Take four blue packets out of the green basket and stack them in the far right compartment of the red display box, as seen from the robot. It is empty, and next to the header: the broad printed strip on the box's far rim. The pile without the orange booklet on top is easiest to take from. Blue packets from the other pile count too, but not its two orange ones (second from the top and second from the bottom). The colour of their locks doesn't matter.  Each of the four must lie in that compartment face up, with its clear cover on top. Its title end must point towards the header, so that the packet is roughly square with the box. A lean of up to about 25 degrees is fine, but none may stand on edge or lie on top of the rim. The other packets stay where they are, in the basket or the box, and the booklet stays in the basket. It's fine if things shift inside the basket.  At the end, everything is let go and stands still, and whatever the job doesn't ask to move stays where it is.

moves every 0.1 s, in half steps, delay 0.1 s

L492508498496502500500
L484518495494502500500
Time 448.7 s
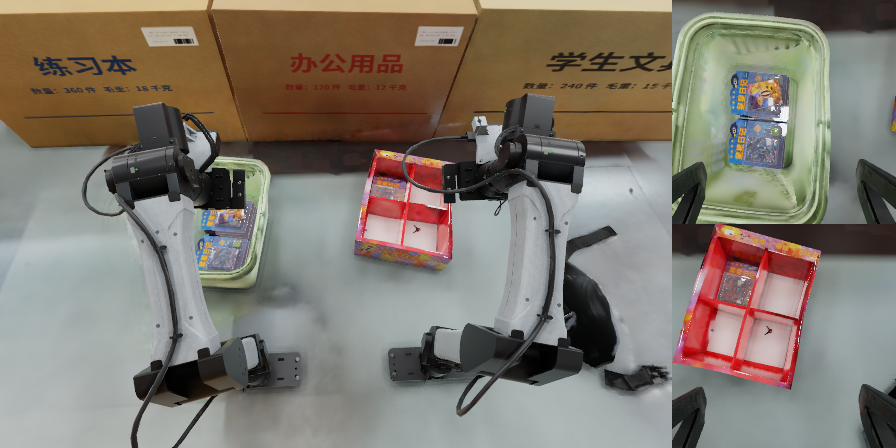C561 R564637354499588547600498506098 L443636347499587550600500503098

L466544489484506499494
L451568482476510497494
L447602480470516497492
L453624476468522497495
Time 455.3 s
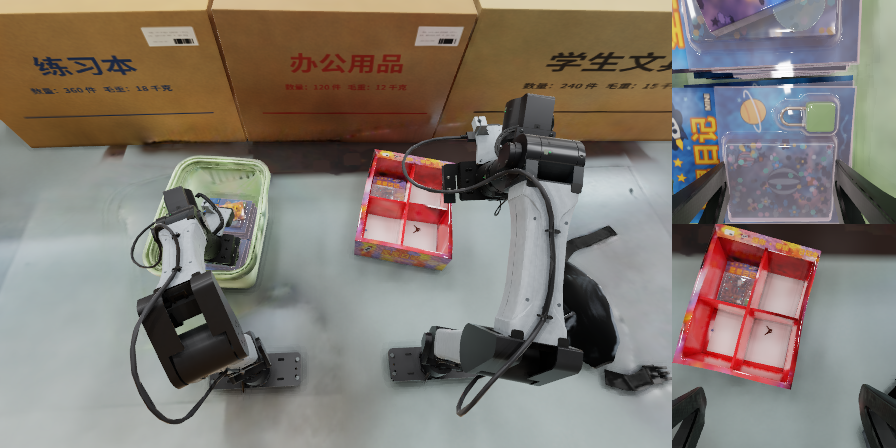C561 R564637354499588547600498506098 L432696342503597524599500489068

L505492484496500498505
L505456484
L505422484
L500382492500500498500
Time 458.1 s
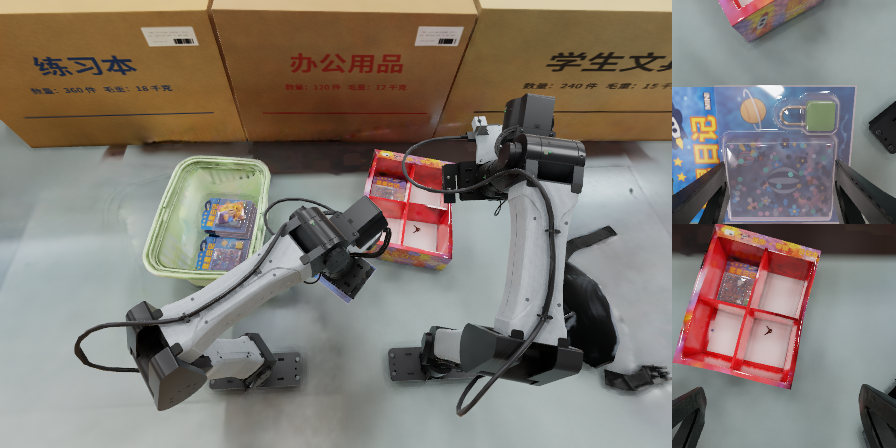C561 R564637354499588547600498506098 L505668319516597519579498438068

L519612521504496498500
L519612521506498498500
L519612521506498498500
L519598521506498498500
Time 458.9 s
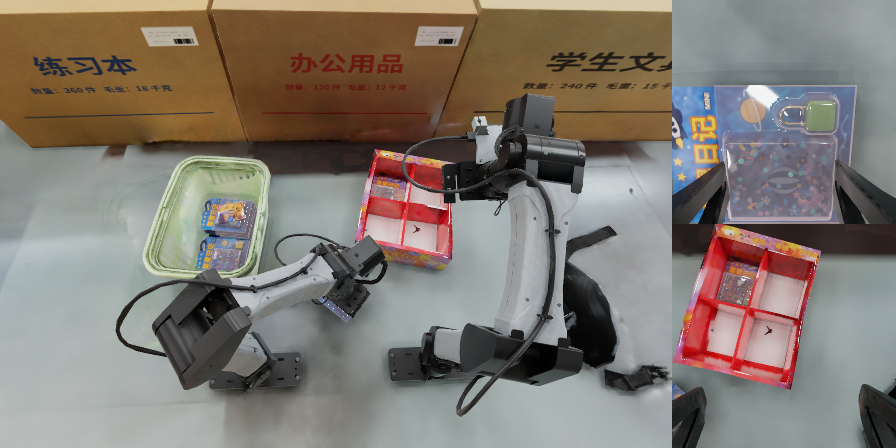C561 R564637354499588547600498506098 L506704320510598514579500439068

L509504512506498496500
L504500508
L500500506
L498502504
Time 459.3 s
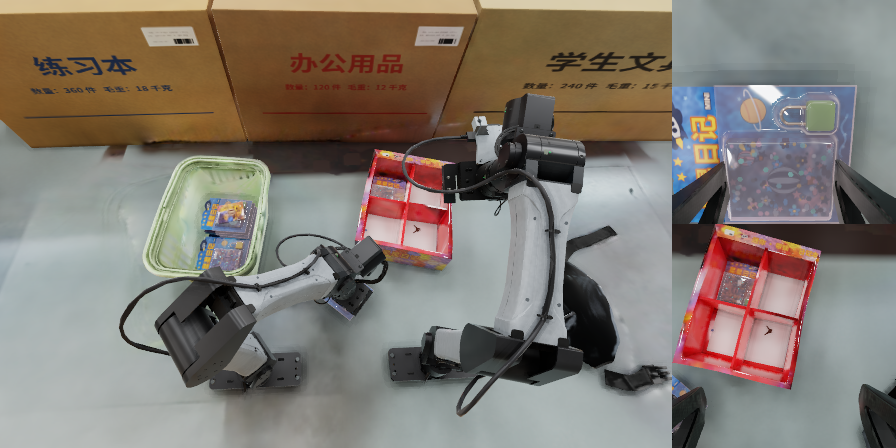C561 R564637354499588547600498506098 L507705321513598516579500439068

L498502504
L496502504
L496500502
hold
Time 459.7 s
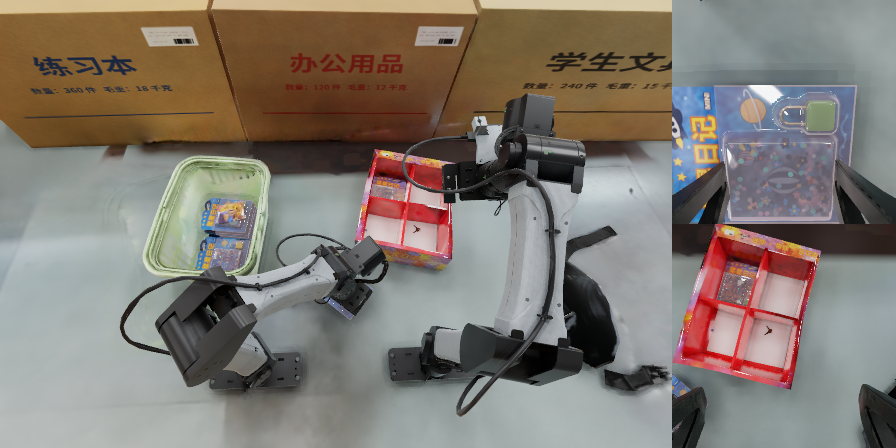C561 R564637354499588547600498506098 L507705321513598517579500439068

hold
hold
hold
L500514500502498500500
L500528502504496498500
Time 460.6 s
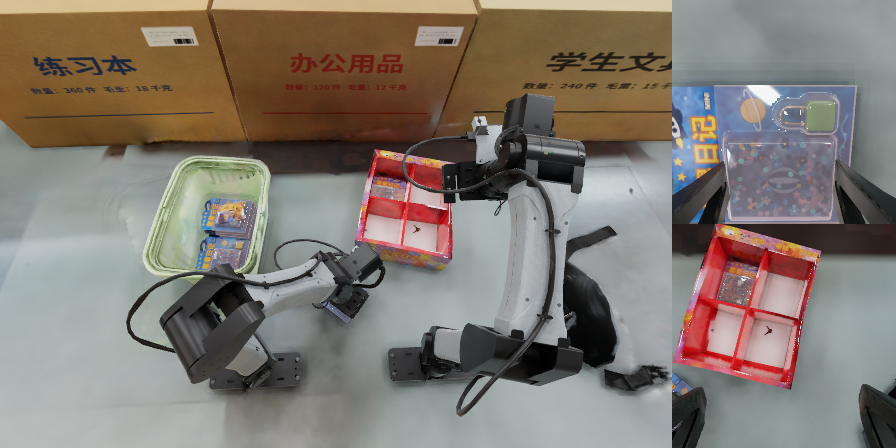C561 R564637354499588547600498506098 L506710321511598518581502441068

L512498507
L508498504
L506498502
L504500502
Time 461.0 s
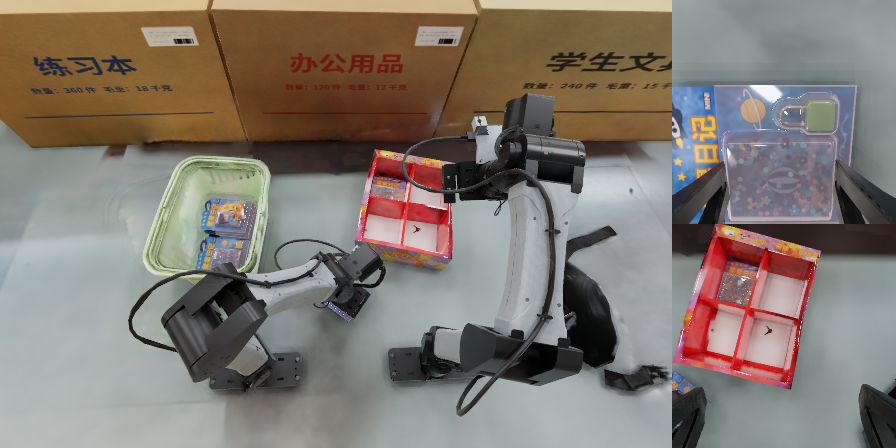C561 R564637354499588547600498506098 L507711322513597519581501441068

hold
hold
hold
hold
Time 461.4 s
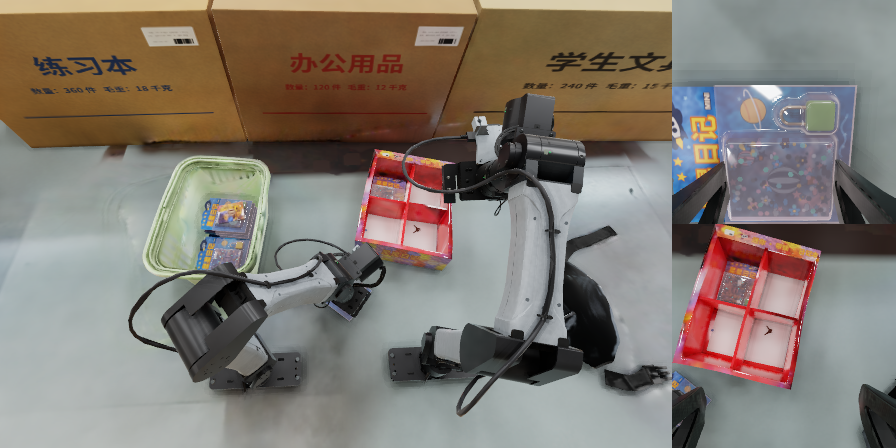C561 R564637354499588547600498506098 L507711322513597519581501441068

hold
L500500498500500502514
L500500498500500502512
L500500498500500500508
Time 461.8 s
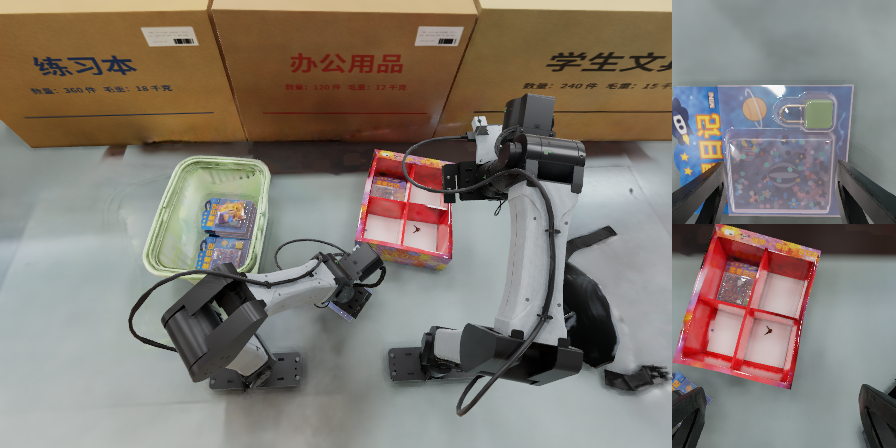C561 R564637354499588547600498506098 L507711322513597520581501441075

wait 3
R494504496 L498486500
R488506493498504500500 L498472500
R482512489498508500500 L500434500
R477510485498508500500 L504392504502500496500
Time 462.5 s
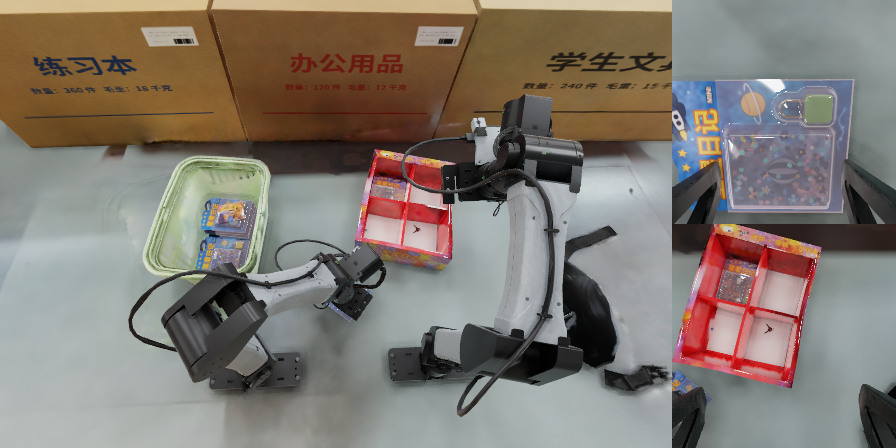C561 R564639353499589546600499505098 L507710321512598518580501441079

R469514477498514500500 L508346506506500492505
R463516472500518500500 L498328498506500492505
R459522468498522500500 L486324489502500498506
R459522466498524500500 L477328483500500502500
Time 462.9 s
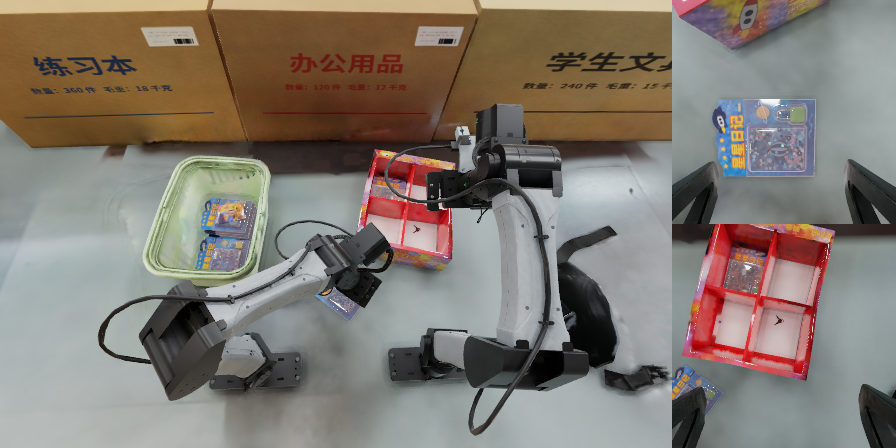C561 R557642350500590543600499502098 L510687324519595524581499441084

R461524468498528500500 L463336482498498504506
R461526468498530500500 L449344484498496504500
R461528466498532500500 L412374492498488504500
R461528466498534500500 L382402501498482506500
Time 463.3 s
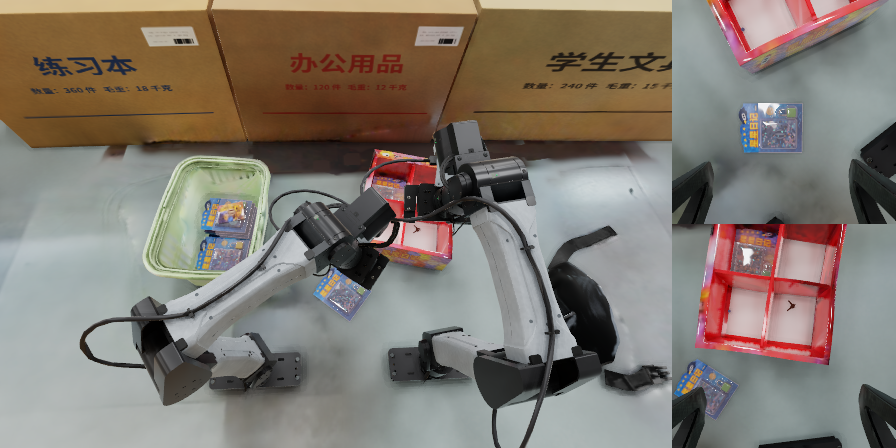C561 R548647345503592540600499495098 L509659325523593528582497443089

R464528464496534500500 L356448506496478508500
R466528462496534500500 L352472505496480506500
R464532458494536500500 L362486508496482502500
R462536458492536500500 L376494508496488500500
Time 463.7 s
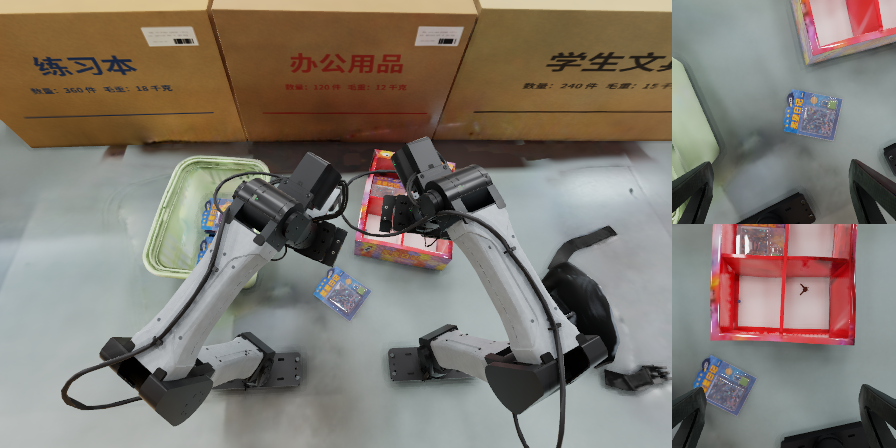C561 R538652340505593537599500485098 L486650331514593533592500460089

R460540456492536498500 L387500509496492500500
R460542458492538498500 L395502511498494498500
R456544456492540498495 L395498513500494498500
R454544456492540498495 L395498517502494496500
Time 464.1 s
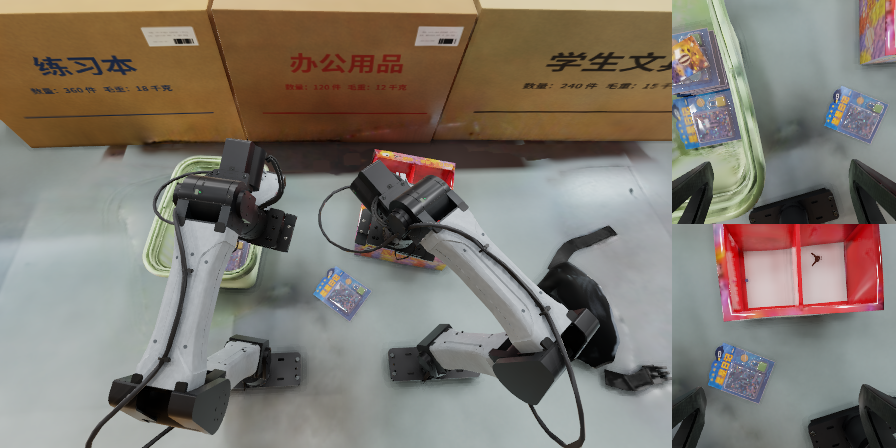C561 R528658333508594532596501473097 L464650334507594533597501477089

R452548456492540498500 L387498525502492496500
R452550456492540498500 L382494535504490496500
R452552458494540500500 L394508539506494496500
R450552458494538502500 L408522540508498498500
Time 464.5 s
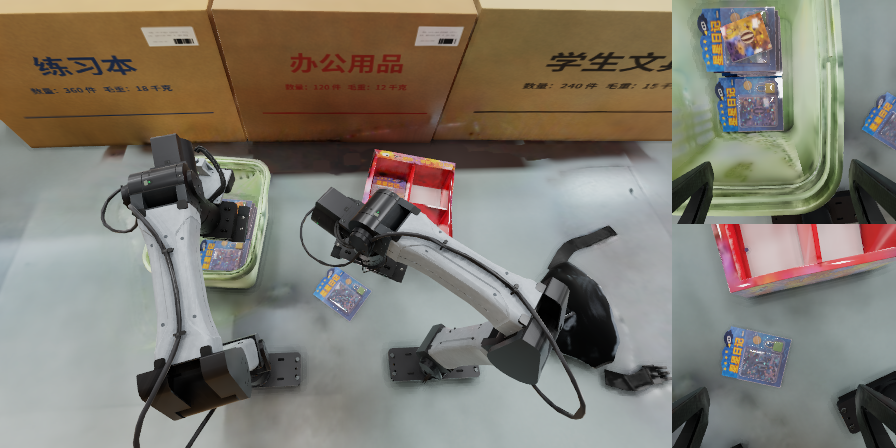C561 R518666327512596526591500460094 L442652337502595530600500493089

R456560462496534504500 L445564530506506498500
R461570466496530502500 L471602521502510498500
R467576471496526502500 L493630514498514498500
R469578475496522502500 L495630518502514500500
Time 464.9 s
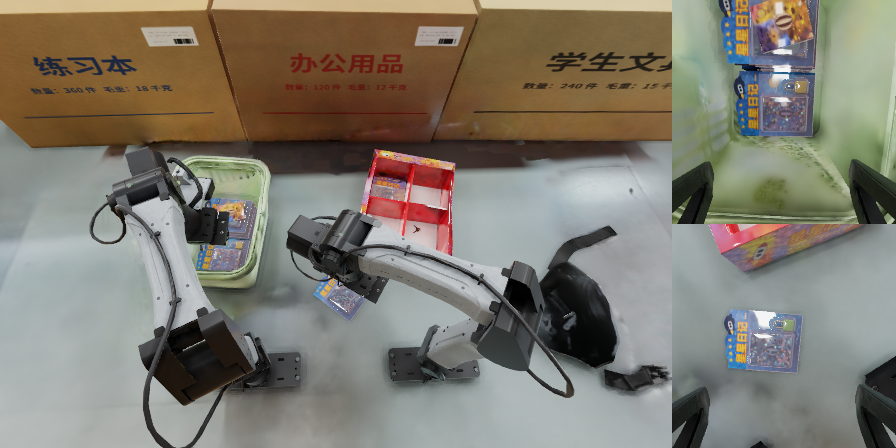C561 R510676321514597522585500447094 L432666338503597524600498496089

R477578483498518502500 L493618524508514504500
R484578489498512502500 L491612526508512504500
R492572494500508502500 L491590532510510506500
R492568496 L490574536510510506500
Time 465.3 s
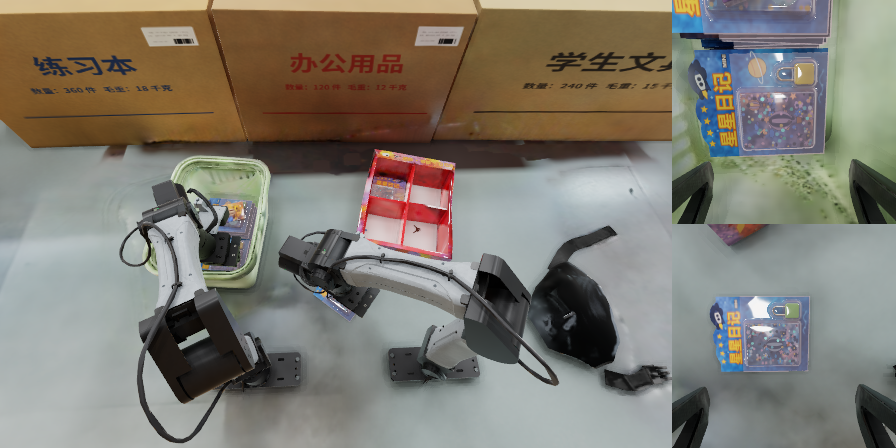C561 R507688318514597519581500441094 L433689336506598519600496492089

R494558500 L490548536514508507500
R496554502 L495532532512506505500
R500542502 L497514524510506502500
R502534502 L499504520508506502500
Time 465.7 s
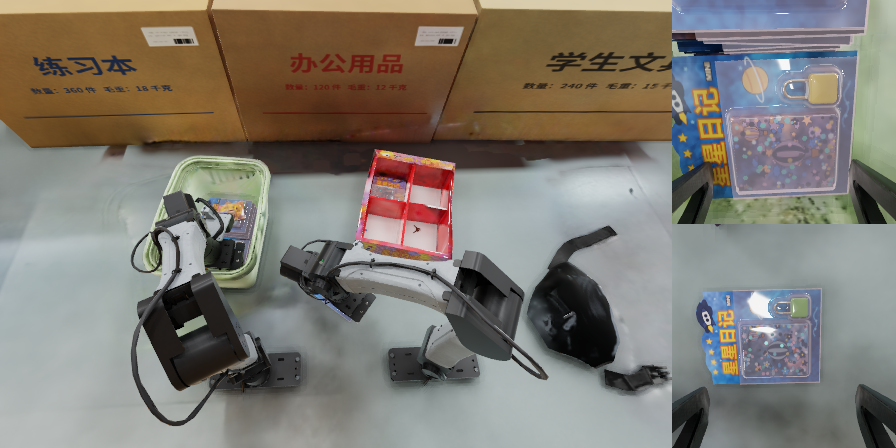C561 R505697318513597519580501440094 L432698339504598520600498491089

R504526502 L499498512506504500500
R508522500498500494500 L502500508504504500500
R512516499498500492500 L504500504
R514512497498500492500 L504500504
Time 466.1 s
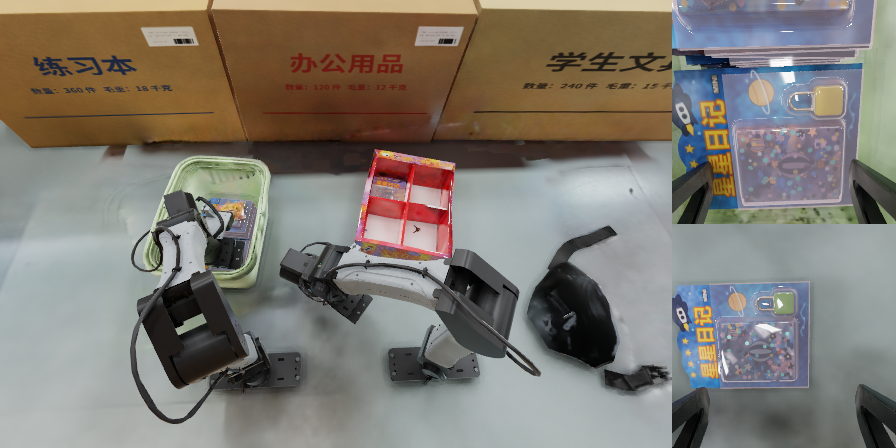C561 R504701319511597520580503440094 L431698341503597522600499491089

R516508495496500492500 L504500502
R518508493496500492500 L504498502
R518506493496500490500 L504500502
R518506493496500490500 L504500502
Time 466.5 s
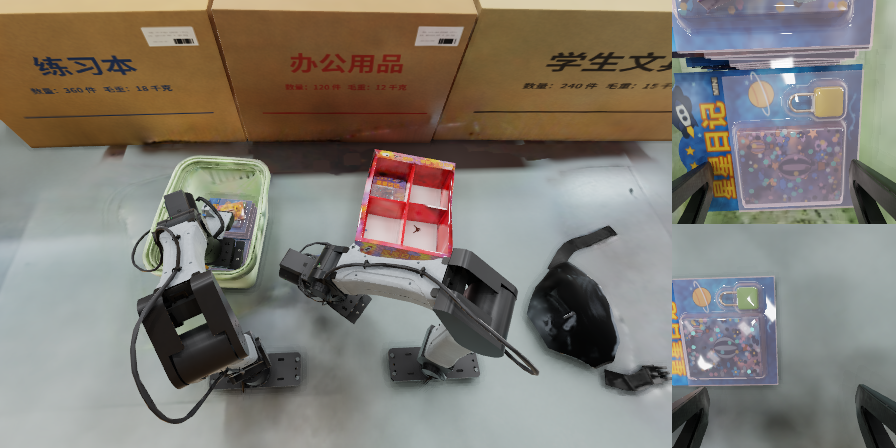C561 R503701319511597520580504440094 L431698341502597523599500490089

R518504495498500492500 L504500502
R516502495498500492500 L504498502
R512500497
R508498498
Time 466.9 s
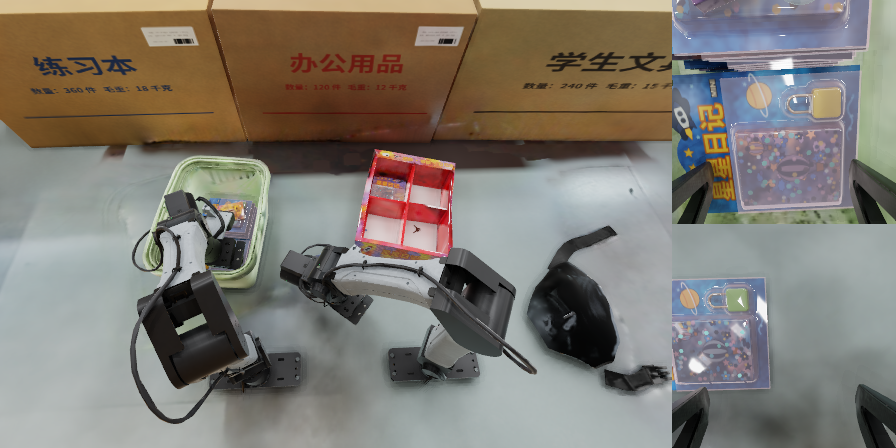C561 R505702319513597519580501440094 L432698341503597523599500489089

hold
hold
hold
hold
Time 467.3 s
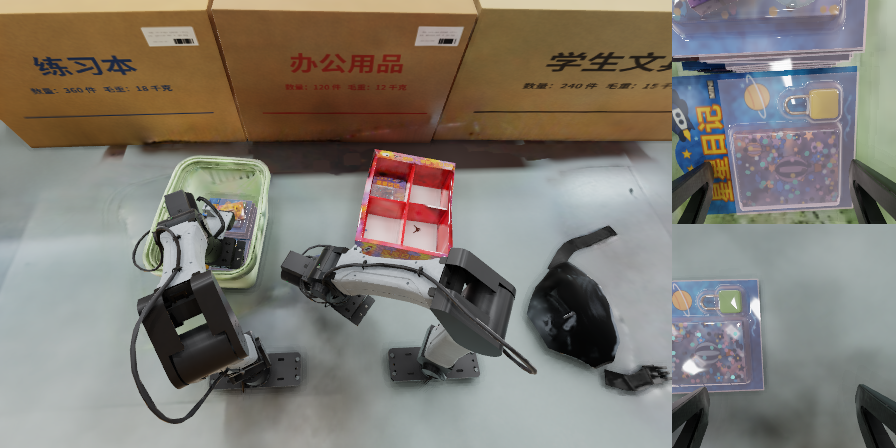C561 R506702318515597518580499440094 L432698341503597523599499489089

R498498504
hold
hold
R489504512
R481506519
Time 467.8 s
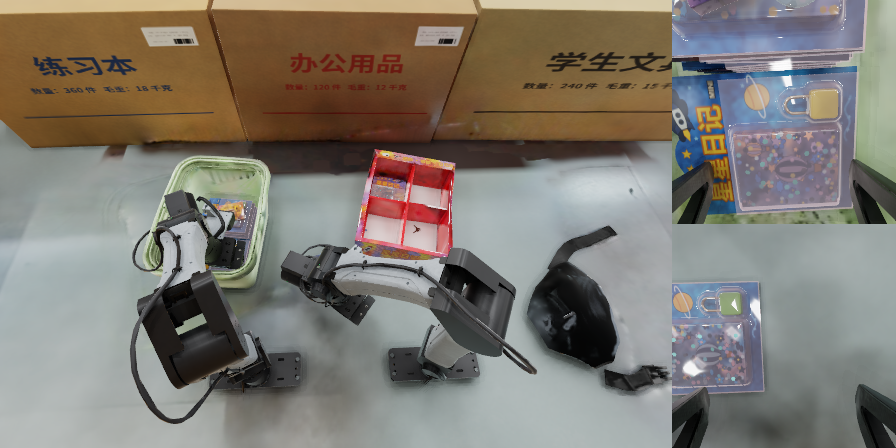C561 R506702318515597519580499440094 L432698341503597523599499489089

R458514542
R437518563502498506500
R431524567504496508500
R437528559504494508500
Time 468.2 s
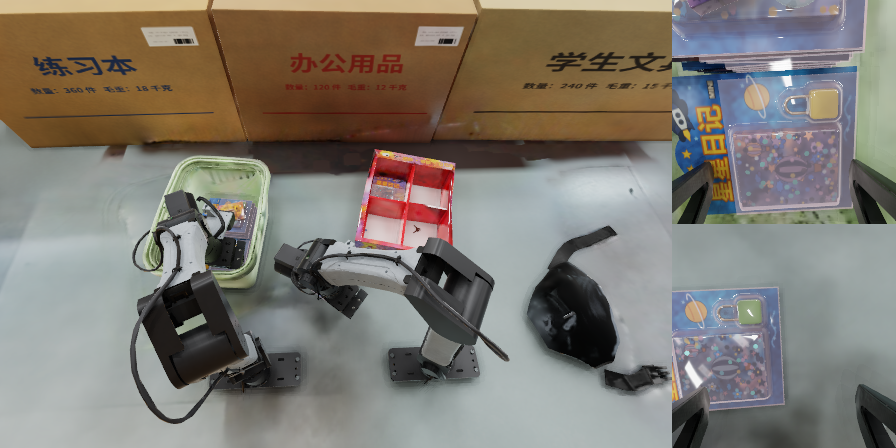C561 R502706324518597517578496438094 L432698341503597523599499489089

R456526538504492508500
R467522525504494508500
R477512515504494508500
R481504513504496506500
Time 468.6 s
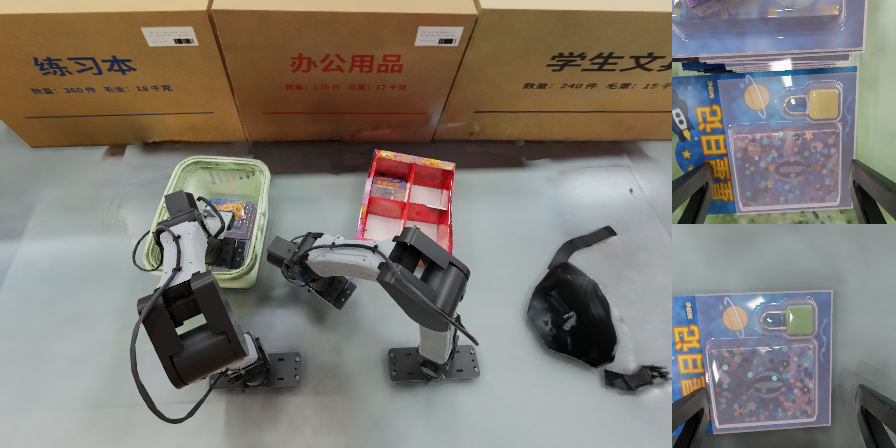C561 R497710329517597517579497439094 L432698341503597523599499489089

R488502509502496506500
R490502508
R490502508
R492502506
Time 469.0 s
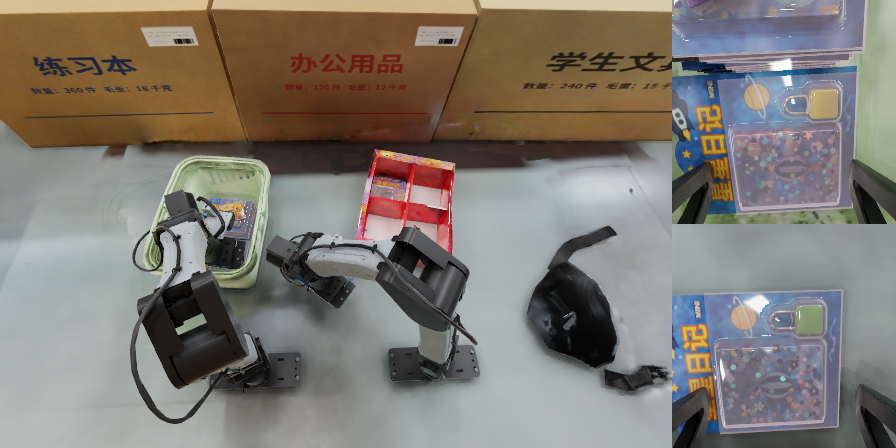C561 R496711329516597518580498439094 L432698341503597523599499489089

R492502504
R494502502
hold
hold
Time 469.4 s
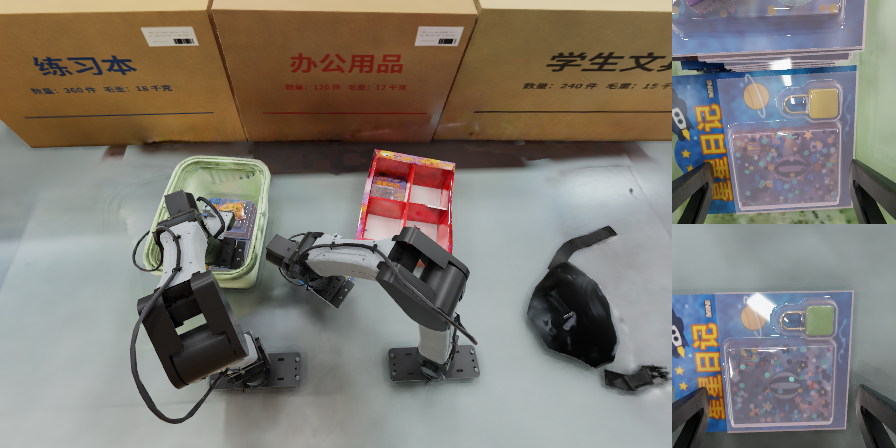C561 R495711330514597519580500440094 L432698341504597523599499489089

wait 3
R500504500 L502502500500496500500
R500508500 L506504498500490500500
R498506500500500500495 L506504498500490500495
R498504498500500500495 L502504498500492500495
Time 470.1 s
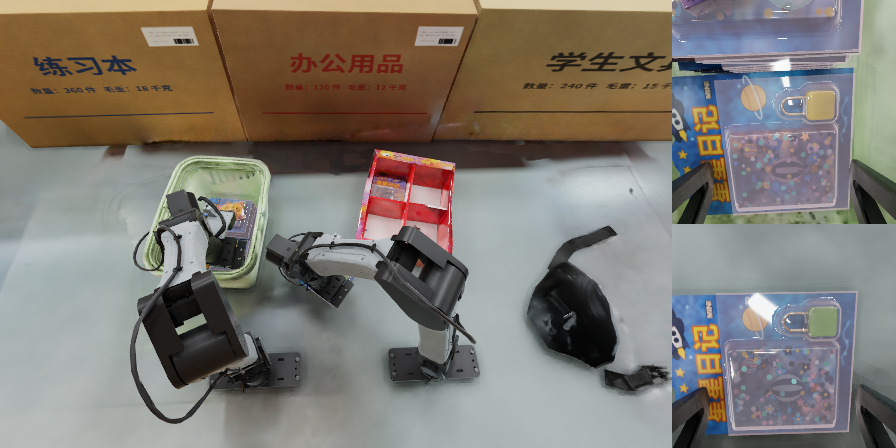C561 R495711330514597519580500440093 L433698341504597523599499490089

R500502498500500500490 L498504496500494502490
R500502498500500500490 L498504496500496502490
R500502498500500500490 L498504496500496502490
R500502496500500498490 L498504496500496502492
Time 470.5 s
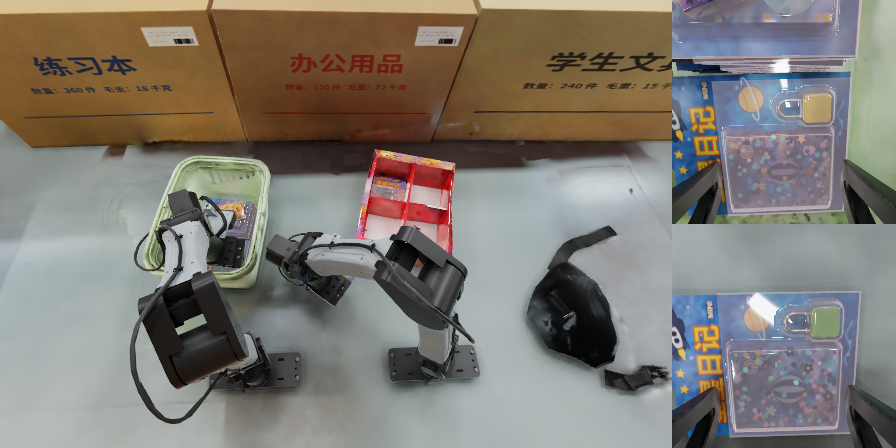C561 R495712331514597519580500440080 L433698341504597523600498492077

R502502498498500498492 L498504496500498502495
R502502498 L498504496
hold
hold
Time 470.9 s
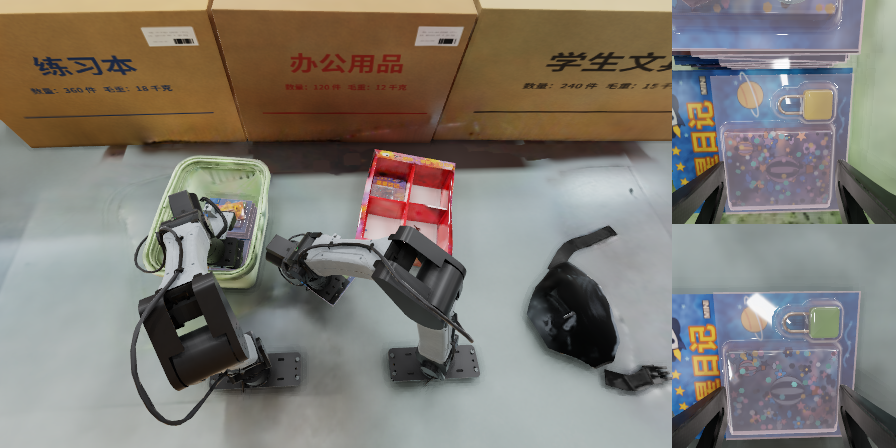C561 R495712331514597519580500440071 L433698341503597523600498493071

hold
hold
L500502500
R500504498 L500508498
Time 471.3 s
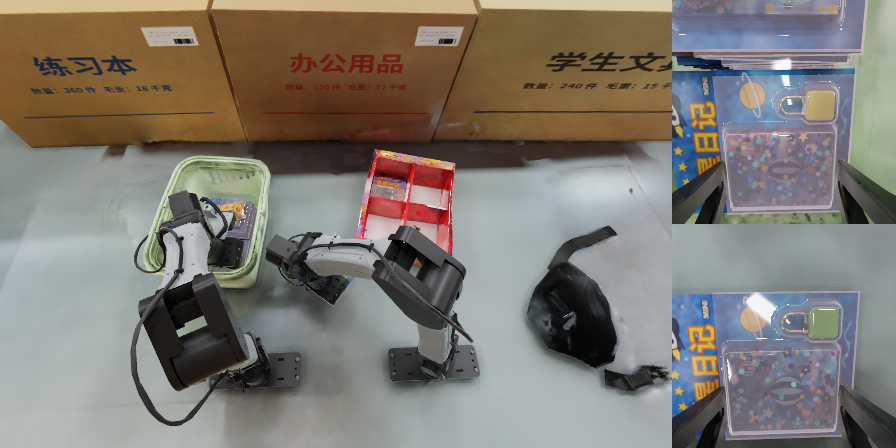C561 R495712330515597519580499440071 L433698341503597523600499493071

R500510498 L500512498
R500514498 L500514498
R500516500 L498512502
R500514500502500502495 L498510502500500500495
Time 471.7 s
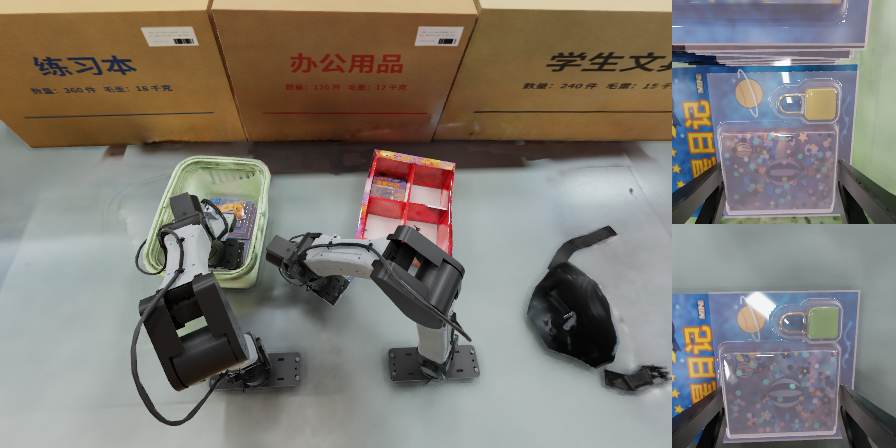C561 R495713330515597518580499440071 L433700340503597523600499493071

R500512500502500502495 L500510500500500500495
R500512500500500502490 L500510500498500500490
R502512500500500502495 L500510500498500500495
R500512500502500502495 L500510500498500498495
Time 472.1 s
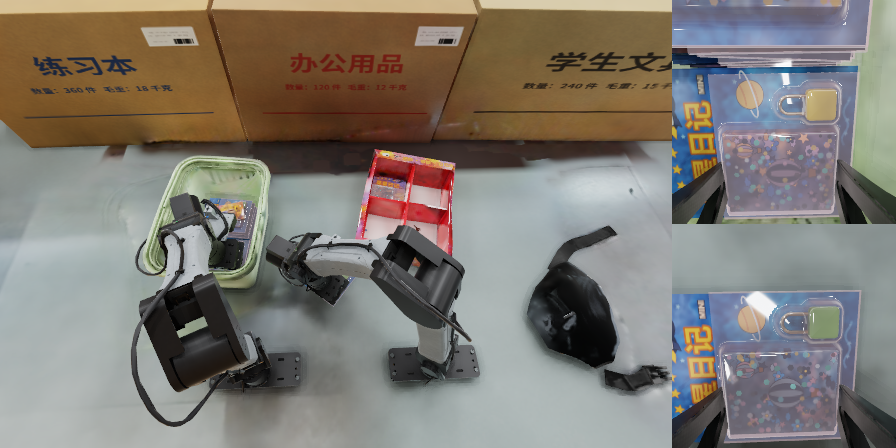C561 R495713330515597519580499440069 L433700341502597524600499493070

R500500498502500502495 L500496496498500498495
R500486498502500502505 L500484492498500498505
R512454501 L500448494
R522420501 L498414494
R538376502 L496376502
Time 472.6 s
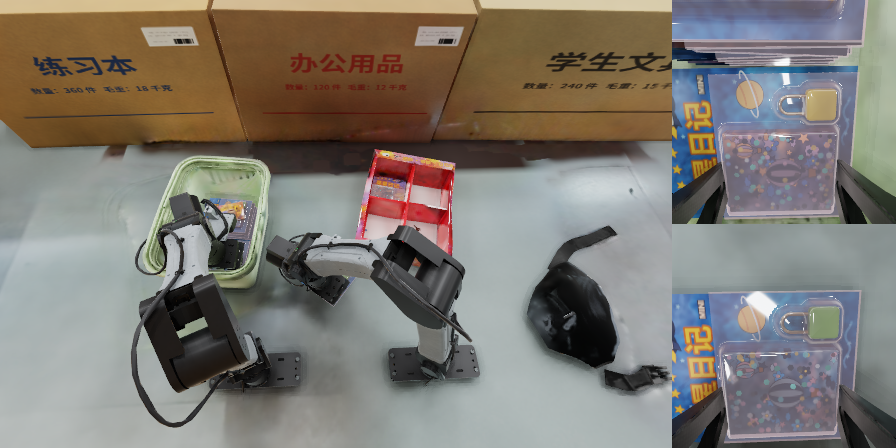C561 R496712330516597518580498440069 L433698340503597523600499493070

R546344506 L496360502502500500500
R558334511502500504500 L500354494504500498500
R572338507498502500500 L505352484506500496500
R591360524494512502500 L509348480510500494500
